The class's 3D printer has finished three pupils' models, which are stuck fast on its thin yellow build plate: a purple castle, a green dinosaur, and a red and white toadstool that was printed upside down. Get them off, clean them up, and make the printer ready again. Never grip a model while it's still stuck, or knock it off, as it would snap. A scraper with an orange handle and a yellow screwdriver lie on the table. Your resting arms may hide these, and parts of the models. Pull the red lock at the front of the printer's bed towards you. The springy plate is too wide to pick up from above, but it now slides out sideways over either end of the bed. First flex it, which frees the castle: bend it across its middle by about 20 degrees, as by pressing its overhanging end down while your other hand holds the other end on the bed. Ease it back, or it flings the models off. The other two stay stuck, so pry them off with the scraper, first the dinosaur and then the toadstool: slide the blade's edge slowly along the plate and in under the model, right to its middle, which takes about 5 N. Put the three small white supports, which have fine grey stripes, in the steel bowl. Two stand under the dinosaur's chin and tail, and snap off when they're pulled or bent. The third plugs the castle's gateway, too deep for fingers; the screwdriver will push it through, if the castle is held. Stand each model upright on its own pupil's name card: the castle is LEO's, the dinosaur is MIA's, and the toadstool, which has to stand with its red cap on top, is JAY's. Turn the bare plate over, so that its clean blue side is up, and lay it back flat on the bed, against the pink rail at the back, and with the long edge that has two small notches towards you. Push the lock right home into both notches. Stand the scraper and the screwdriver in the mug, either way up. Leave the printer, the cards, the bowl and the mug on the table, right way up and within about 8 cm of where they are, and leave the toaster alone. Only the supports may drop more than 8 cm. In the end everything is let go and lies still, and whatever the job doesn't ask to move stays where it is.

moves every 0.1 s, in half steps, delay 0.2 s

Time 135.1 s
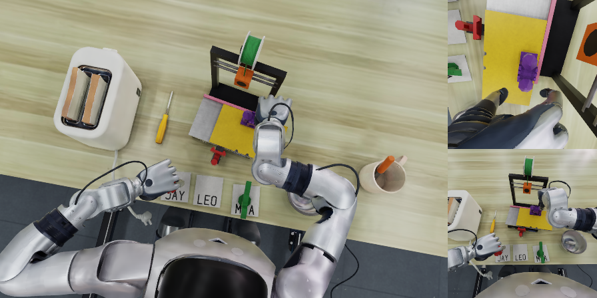C580 R528665298493600500520502598043e556636251 L469679259499600499594501533036e417630221

R503492506
R503492506
R503492506
R503492506
R503492506
R503494506
R503494504
R502496502
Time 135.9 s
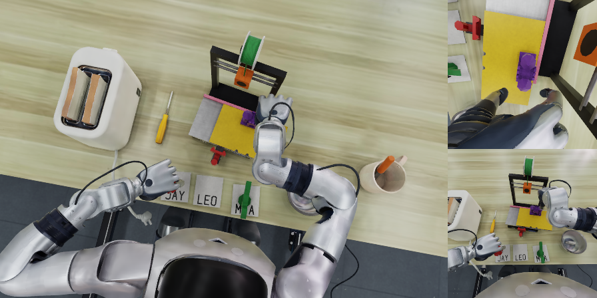C580 R528664298493600501520501598043e556636251 L469679259499600499594501533036e417630221

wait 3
R500518500 L500516500
R500534500500498500500 L500530500
R500542500500496500500 L498538500
R500526500 L499528496
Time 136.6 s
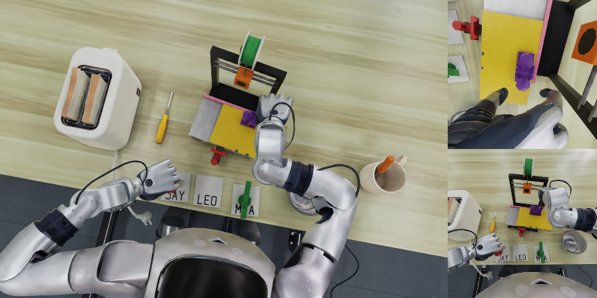C580 R528666298493600502520500598043e556637251 L469681259499600499594501533036e417631221

R498520500 L499522496
R498522500 L502516498
R500526498 L502516500
R500524498498498500500 L502514498
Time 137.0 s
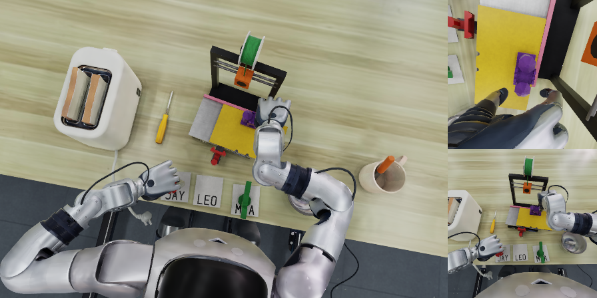C580 R528671299493600502518499598043e556641249 L468685259499600498594502534036e418634221

R500516498 L502510498
R498516498 L502510500
R498518498 L504512499
R497524496 L504514499
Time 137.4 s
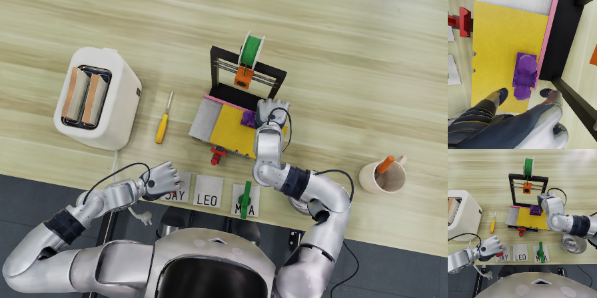C580 R528673299493600503518499598043e555643248 L468687259499600498594502534036e418636221

R497516496 L504510499
R497510496 L504504499
R497506496498500500460 L502502498500502500516
R497506496498500500460 L502502498500502500516
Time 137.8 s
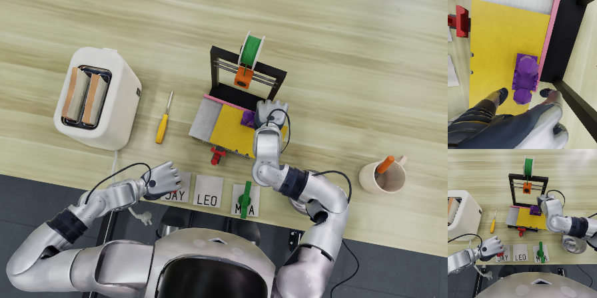C580 R528675299493600502518499598043e555644248 L468689259499600498594502534036e418637221

R500506498498500500480 L502502498500502500513
R500506498498498500480 L502502498502502500505
R499506496498498500480
R497506496
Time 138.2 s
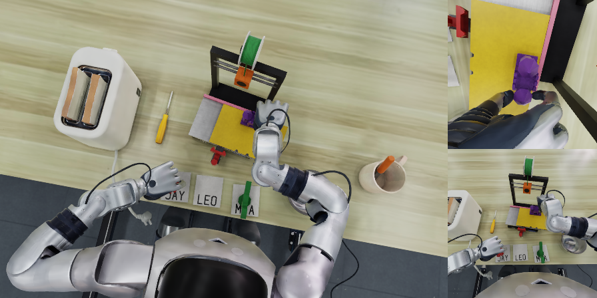C580 R528675299493600502518499598023e555644248 L468689259499600498594502533044e418637221

R499506496
R499506496 L504500499
R497506496
R497506496
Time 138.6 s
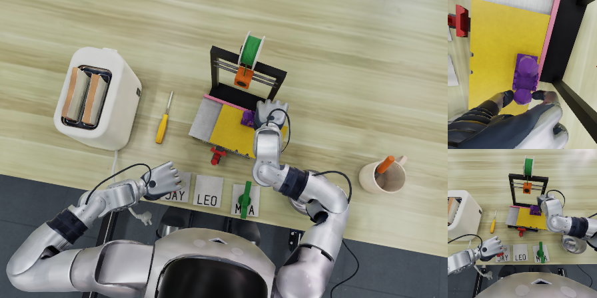C580 R528675299493600503517499598023e555644248 L468689259499600499594502533045e418637221

R497506496
R499506496
R499506496
R497506496
R499506496
R499506496
R497506496
R497506496
R499506496
R499506496
R499496496 L500470500
R499486496 L500440500
R497488496 L502446502
R498492500 L504452511504500499500
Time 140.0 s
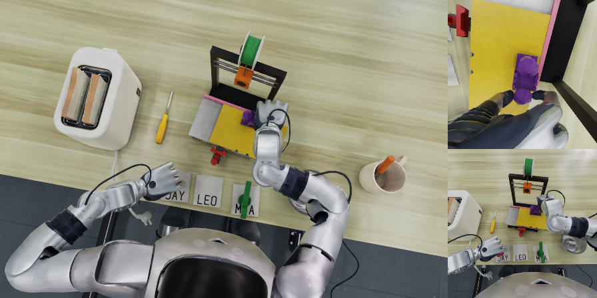C580 R528674298493600502517500598023e555644248 L468685258497600499595503532045e418634221

L499456516509500503500
L492472526516506511500
L491490538525510516500
L488508547533512523496
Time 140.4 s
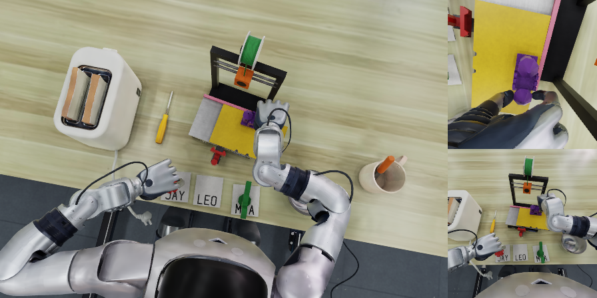C580 R528674298493600501517500598023e556643248 L468678260496600503595503531045e417629223

L484520546531512525500
L482524548531510525500
L480526546529510525500
L479524542529510525500
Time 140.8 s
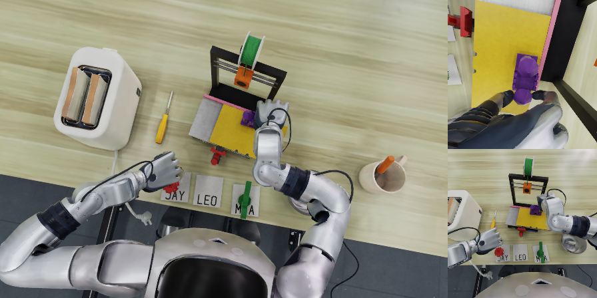C580 R528674298493600501517500599023e556643248 L468679269486596524597508524045e417631226

L480522536524508522500
L483518529520508519500
L487512519512504512500
L489508516510504510495
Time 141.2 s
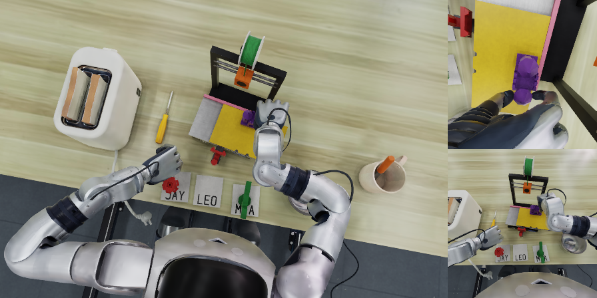C580 R528673298493600501517500599023e556643248 L465682275477589540597517520045e418635228

L491506518510502508495
L489508520512504510500
L489508518512504510500
L489508518512504510500
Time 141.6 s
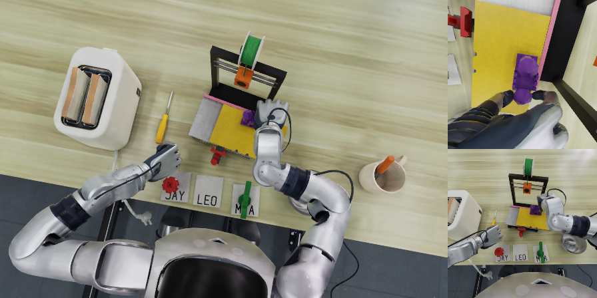C580 R528673298493600501517500599023e556643248 L465683278474585546596520518040e419637229

L491506520512502508500
L493504516507502507500
L494502509
L495500505
